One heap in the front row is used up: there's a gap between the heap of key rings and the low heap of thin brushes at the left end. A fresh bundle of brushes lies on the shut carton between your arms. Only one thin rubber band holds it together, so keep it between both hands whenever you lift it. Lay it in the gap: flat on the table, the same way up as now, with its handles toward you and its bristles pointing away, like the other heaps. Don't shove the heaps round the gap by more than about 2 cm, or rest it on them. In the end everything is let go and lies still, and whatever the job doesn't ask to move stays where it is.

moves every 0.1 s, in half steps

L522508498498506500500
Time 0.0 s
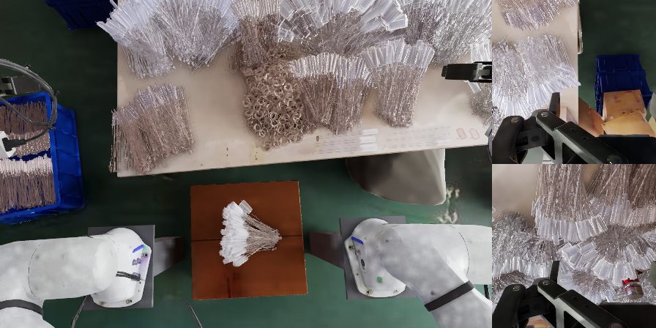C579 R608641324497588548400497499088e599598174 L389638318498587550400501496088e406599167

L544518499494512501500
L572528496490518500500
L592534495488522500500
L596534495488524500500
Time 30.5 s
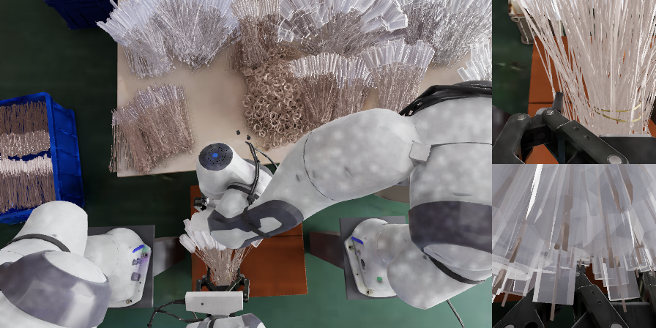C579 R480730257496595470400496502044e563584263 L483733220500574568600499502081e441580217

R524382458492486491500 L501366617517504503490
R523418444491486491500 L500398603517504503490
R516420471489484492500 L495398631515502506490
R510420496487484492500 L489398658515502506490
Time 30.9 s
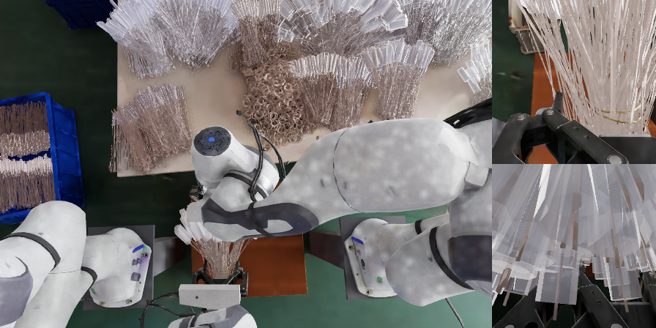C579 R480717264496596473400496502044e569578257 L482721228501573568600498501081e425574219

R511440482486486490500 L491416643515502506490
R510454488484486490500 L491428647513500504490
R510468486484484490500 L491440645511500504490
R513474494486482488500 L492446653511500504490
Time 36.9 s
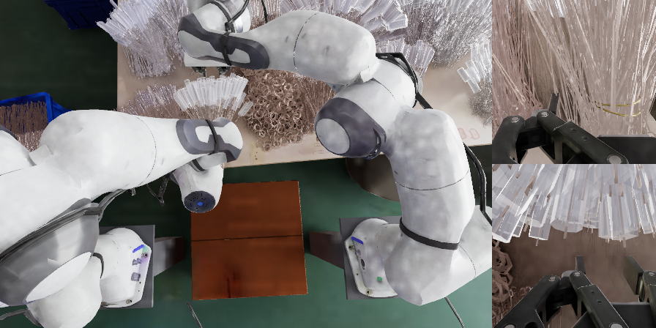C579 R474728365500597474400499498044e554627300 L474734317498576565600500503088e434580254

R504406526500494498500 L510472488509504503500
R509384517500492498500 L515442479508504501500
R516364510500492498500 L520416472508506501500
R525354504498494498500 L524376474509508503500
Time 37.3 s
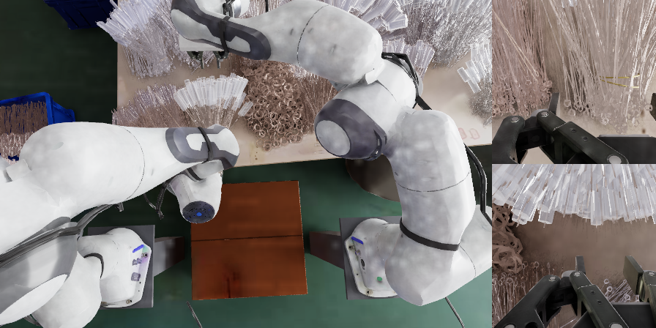C579 R473714369500597475400500498044e554625299 L473730310497577564600500506088e429577249

R530350499498494498500 L523344480511510502500
R528392496498494498500 L522368496512510500500
R521434495496496501500 L518402509512510500500
R519470493494496501500 L512444514510510500500
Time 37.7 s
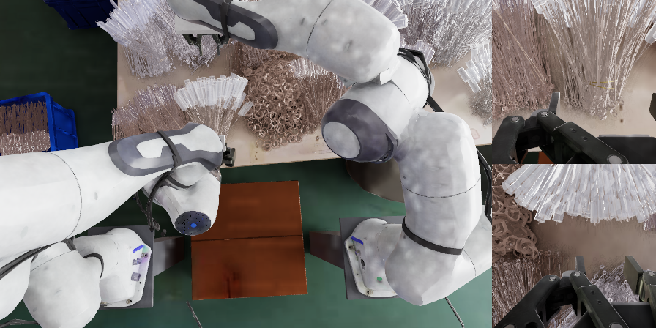C579 R475699369501597477400500497044e555620297 L473714307499576565600498504088e415571237

R517488493494496501500 L515476518507508503500
R517490493494496501500 L520490521505508505500
R515490492494496501500 L525490526505508505500
R515488493494496501500 L527488528505508505500
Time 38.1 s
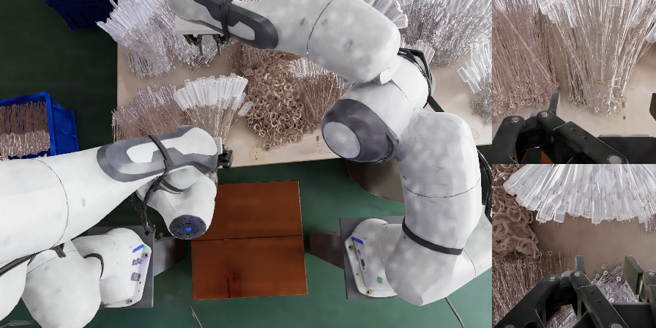C579 R475699369501597477400501497044e555620297 L472714305499576565600498504088e412571235

R515488493494496501500 L529488530505508505500
R513488494494496501500 L529488530505508505500
R513488494494496501500 L529488530505506505500
R513488494494496501500 L529488530505506505500
R513488494494496501500 L529488530507506505500
R513488494494496501500 L529488530507508503500
R511486494494496501500 L531488529507508503500
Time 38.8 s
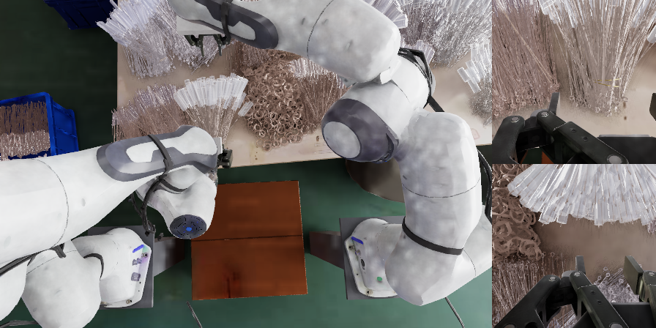C579 R476700369502597476400501496044e555620297 L472714305498576565600499504088e412571235

R508486497 L531488529507508503500
R504488497 L531488529507508503500
R500490498 L531488529507508503500
R498492498 L531488529507508503500
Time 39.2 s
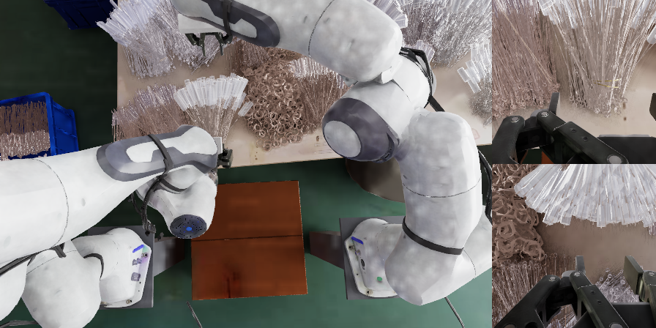C579 R477699369503597475400501495044e555620297 L472713306498575566600499504088e412571235

R498492498 L531490527505508503500
R498494498 L526494520505506503500
R498494498 L516502514
R498494498 L509508507
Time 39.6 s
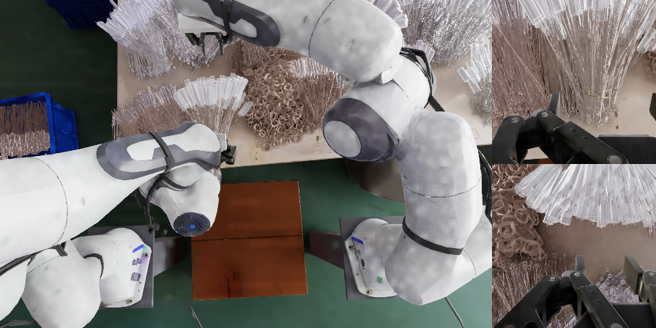C579 R477699369503597475400501495044e555620297 L475711308499574567600499502088e412571235

R498494498 L509510505
R498494498 L509510505
R498494498 L509510505
L509510507
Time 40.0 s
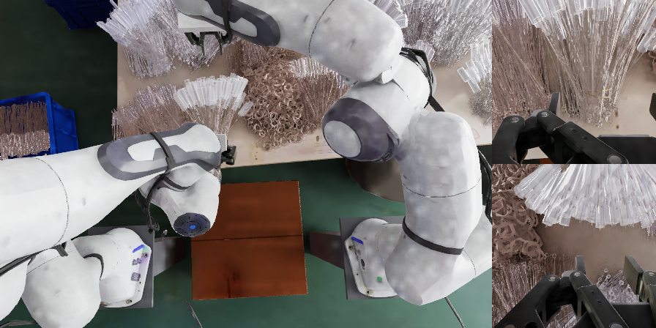C579 R477698368502597474400501495044e555620297 L475711308499574567600499502088e412571235

L509510507
L509508507
L507508507
L507508507
L507508505
L507508505
L507508505
L507508505
L507508505
L507508505
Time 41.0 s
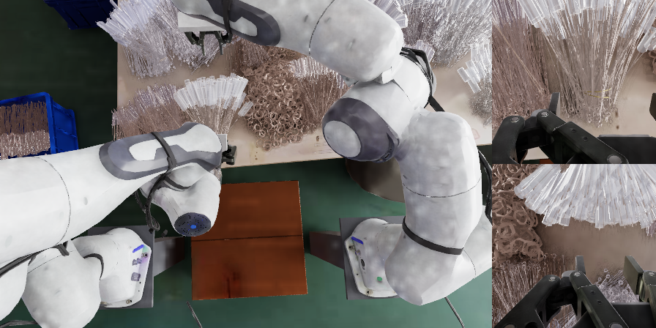C579 R477698368502596474400500495044e555620297 L475711308499574567600500502088e413571236

L507508505
L505506503
L503502504
hold
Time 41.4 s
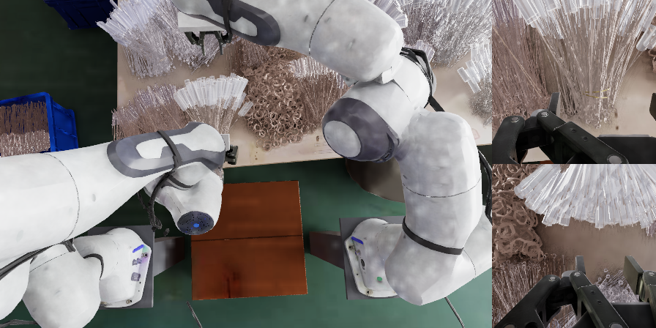C579 R477698368502596474400500495044e555620297 L476713309499574567600501501088e414571237

hold
